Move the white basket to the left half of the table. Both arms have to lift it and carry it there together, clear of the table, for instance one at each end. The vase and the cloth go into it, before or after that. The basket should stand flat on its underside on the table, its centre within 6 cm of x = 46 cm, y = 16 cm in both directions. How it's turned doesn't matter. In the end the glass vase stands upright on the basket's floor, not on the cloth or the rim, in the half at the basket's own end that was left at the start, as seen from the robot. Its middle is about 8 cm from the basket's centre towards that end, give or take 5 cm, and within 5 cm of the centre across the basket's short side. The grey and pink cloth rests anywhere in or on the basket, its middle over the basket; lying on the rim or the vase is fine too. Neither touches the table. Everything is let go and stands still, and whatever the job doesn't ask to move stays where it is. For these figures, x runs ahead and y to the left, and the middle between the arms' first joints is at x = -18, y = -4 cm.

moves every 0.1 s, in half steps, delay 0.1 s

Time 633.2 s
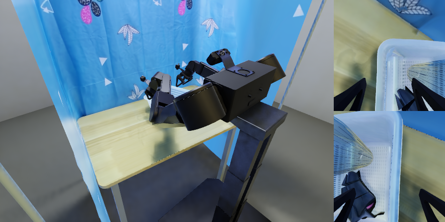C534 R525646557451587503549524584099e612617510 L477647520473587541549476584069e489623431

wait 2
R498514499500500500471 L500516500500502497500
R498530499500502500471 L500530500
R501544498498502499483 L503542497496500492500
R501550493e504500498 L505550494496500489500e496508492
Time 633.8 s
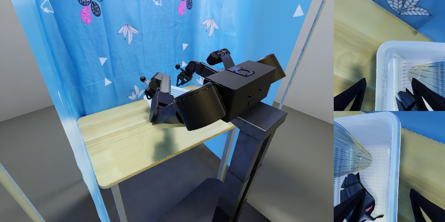C534 R524647558449586505550525583069e612617510 L476649520473587541551476583069e489623431

R502552491e504498501 L507542495498500490500e495504493
R506542492500498494500 L498528493
R508530499 L503526497498500496500
R508524496 L508522496498500493500
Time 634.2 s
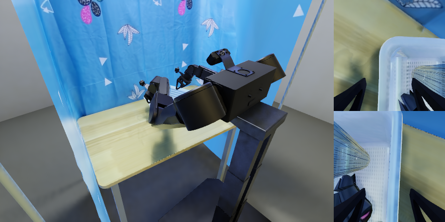C534 R523653557449586504549525584069e612616510 L476654520476588541550475583069e489624430

R508526494 L508520496498500493500
R507528495 L508518499500500494500e491498498
R507530495 L508522499500500494500e491498498
R505532494e502496501 L495518496
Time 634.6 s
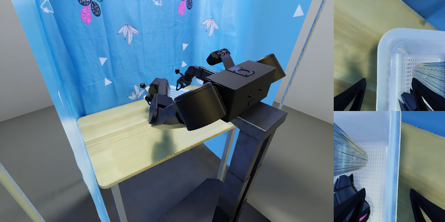C534 R524655558449586505549525583069e612617510 L478659520480589540549474583069e489624430

R504526493e503496503 L500514497
R507518495 L506508500
R507508501 L506504500
R506506500 L506504500
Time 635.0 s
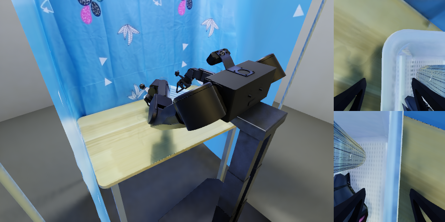C534 R524659557450587504549524584069e613616510 L476660519478589539550475583069e488624429

R506506500 L506504500
R506506500 L504502501
R503502500 L504502501
L503502500
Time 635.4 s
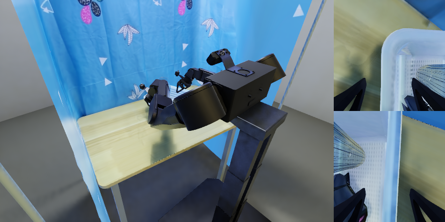C534 R524659557450587504549524584069e613616510 L477660520479589540550475583069e488624429

L503502500
hold
hold
hold
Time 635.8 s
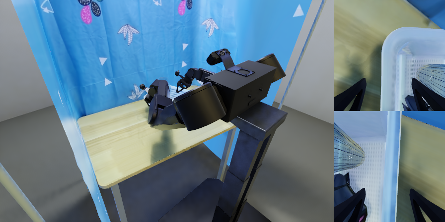C534 R524659557450587504549524584069e613616510 L477660519479589539550475583069e488624429

hold
R500502500500500500460 L503500500500500497460
R500502500500500500460 L502500501500500497460
R500500500497500500460 L499498502500500500460
R500502500498500499466 L500500500500500500465
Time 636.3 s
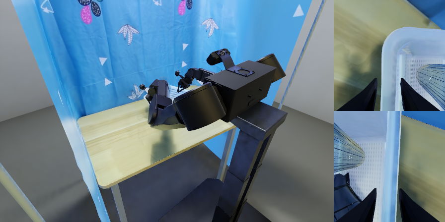C534 R524659557451587504550524583027e613616510 L477660519480590539549475583027e488624429

R497500500500500500482 L500498500500500500481
R495500496500500500484 L502498501500500500484
R495500496500500500484 L500496503502500501484
R495500496499498502484 L500498500500500500484
R497488497 L500484500
R497474497 L499470502
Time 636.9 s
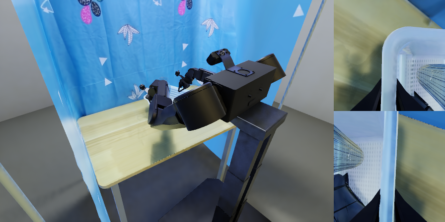C534 R525659558451587504550524583017e613616510 L477661519480590539549475583017e488624429

R497456497 L500454503
R494440498 L498436506
R492438501505498504490 L491430511506502508490
R488438505508498506490 L487428518511502509490
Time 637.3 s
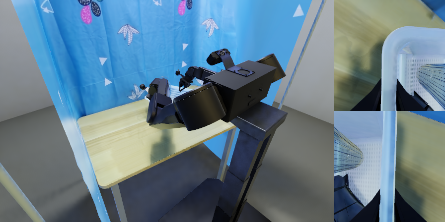C534 R526656556454589502551525582017e613615511 L479658517484592535547476585017e486622430

R489452504505498507490e508478512 L490446515509502508490e475470508
R492468501503498505490e508482509 L492460512508502506490e480476504
R493476499505498504490 L487466510505502510490
R490478499505498504490 L489470509506502508490
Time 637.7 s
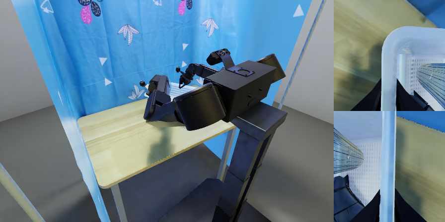C534 R526652557453588502552526582017e614613512 L479654518484592537548475584017e484619431

R490478499505496504490 L489472509506502508490
R490478499505496504490 L489472509506502508490
R493480499 L492476509505502507490
R496488499 L495484506
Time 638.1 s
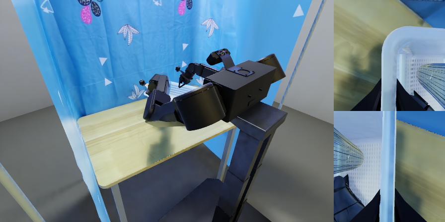C534 R525650557451587504551525582017e614612512 L478652519482591538549475584017e483619431

R497496497 L497492503
R495498496 L497494503
R495498496 L497494503
R483498489 L483494496
R470498480500500500490 L469494490502502501490
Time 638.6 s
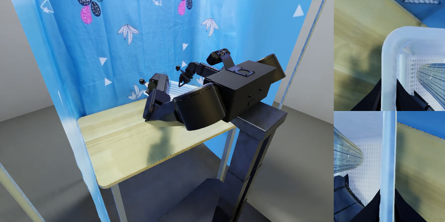C534 R525649558451587504551525583017e614612512 L478651519481590539549475583017e483618430

R448498466500502500490 L444496476
R430500456 L426498466503502500490
R445500466 L445500475
R448498469500498500490e468494504 L448500474
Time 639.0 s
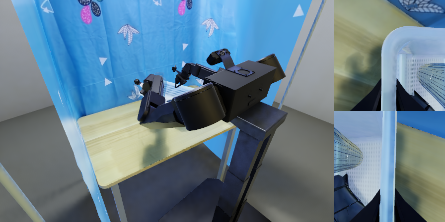C534 R517649553451587505553524582017e609614512 L468650515481590540552475582017e477619426

R446502465501502498490e462494504 L448504472501502496490e460494466
R437502457 L435504466e453492460
R427502453499500502490 L426496463
R428496458 L428494468500500500490
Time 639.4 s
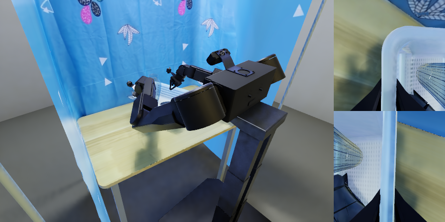C534 R508649546452588507554523581017e602614512 L458651510483590540553474581017e470618419

R432494460499500502490 L432494469501502498490
R428496458500502503490 L429496466
R428498458 L428500465501500498490
R431500457500500500490 L429500466
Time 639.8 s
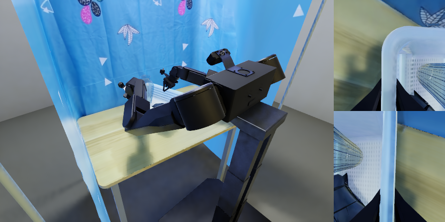C534 R496649539452588508556523580017e592615510 L446650504483590541555474579017e463617412

R430500459498502499490 L429502466500500497490
R428502458 L426502466
R428504458497502500490 L428502465
R430504456 L430504464500500497490
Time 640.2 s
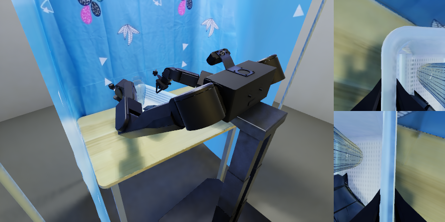C534 R484648532452588509557523578017e581615508 L433650498484590541557474578017e458615405

R428504455498502499490e433488483 L428504465
R430502456e435486481 L429502463
R431500457500502500490 L429502463500498494490
R428504455 L428504465
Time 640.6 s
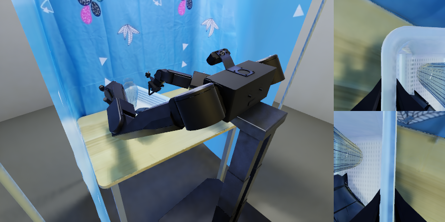C534 R474649526453588510559523577017e572614505 L422650493484590542559475577017e454612401

R430504453 L429506463498498496490
R431508454498502499490 L429510463
R433512456 L432516466501498496490
R437516454 L437520462
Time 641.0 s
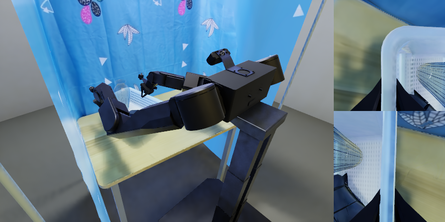C534 R461649519452587511561524576017e560612500 L408650487485590542561475575017e450608397

R460512466498500499490 L462516473500496494490
R476520479 L476522485
R479526485 L482530490
R481534482 L485538487
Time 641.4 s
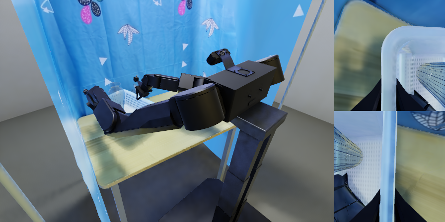C534 R454652515452587511561524575017e553611496 L401652483486589542562475575017e449606396

R487532484 L489536488498496496490
R492530485 L491534489
R495524488497502497490 L494526492
R496522489 L496526492498496496490
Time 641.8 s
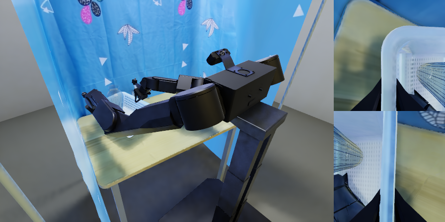C534 R452656514452587512561524576017e551612494 L399656482485589542562475574017e449606396

R496522489e493496496 L498526493
R498526490e494496498 L500528494
R501526496 L501532493
R501518498 L503526497
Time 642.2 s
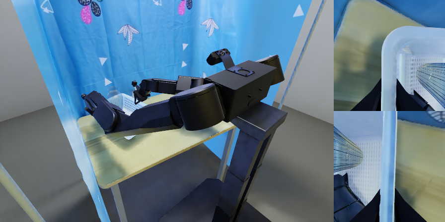C534 R451658513451587511561525575017e550612493 L398658481485589542562475575017e449606397

R501516496 L502522494
R501514496 L502520494
R501514496 L502520494
R501514496 L502518494
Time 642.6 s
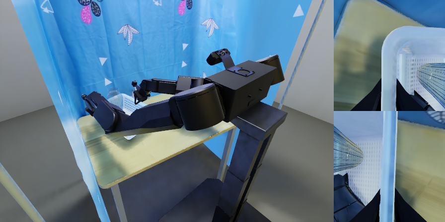C534 R451659513451587512561524575017e550612493 L398659481485589542562475575017e449606397

R501512496 L502516494
R501512496 L501514493
R500510494 L501510496
R501508496 L501508496
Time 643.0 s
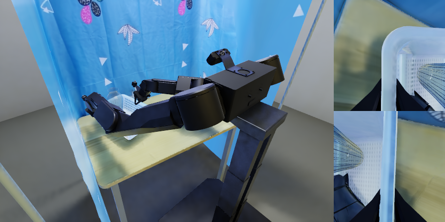C534 R451659513452587511561524575017e550611493 L399660481485590542561475575017e449606398

R501508496 L500506497
R501508496 L501504498
R501508496
R500504497
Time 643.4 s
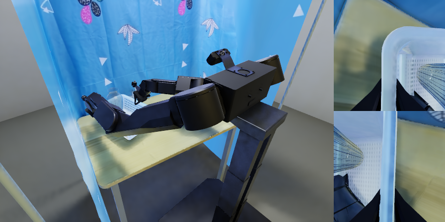C534 R451659513452587512561524575017e549611493 L398660481486590542561475575017e449606398

hold
R500502497499500502540 L500500500500500500540
R501502498499500502540 L500502500500500500540
R501502498497500500540 L503502500498504499540
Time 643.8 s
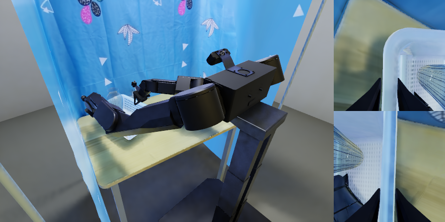C534 R451659513452587512561524575033e549611493 L398661481485590542559474576033e449606398

R500500500499500502526 L506498502500504500526
R500500503500500500512 L503498503499502502512
R502500501500500500505 L503496505500502500505
L502496504
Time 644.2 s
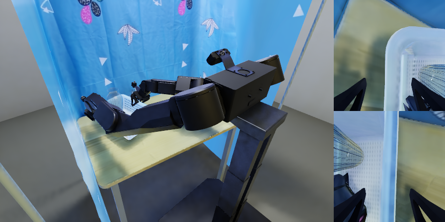C534 R451660512452587511561524575069e549611493 L398661481485590542559474576069e449606397

L503498503
L504502501
R507480501 L504478498
R514460499 L505456491
R520424498 L506422490503504505500
R529404509 L499408470
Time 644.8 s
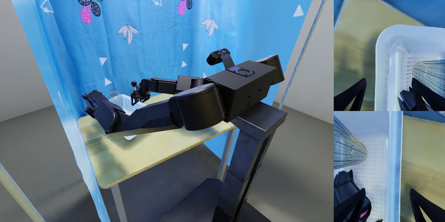C534 R452656510453588509562525574069e550611494 L401656481488590541560474576069e449606396

R524412512506498505500 L496420471
R512424508506498505500 L499436483
R506454505505498504500 L501466493
R504478511505498504500 L494482495
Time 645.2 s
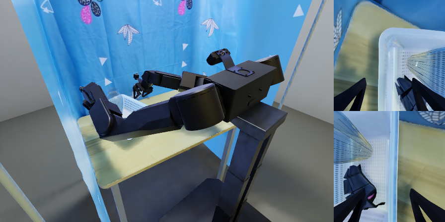C534 R456643509453588508561526575069e554610498 L402644477487590542561474575069e446605390

R507492516 L489492491
R508494515 L488494490
R507494514 L488492490
R507492514 L491494492
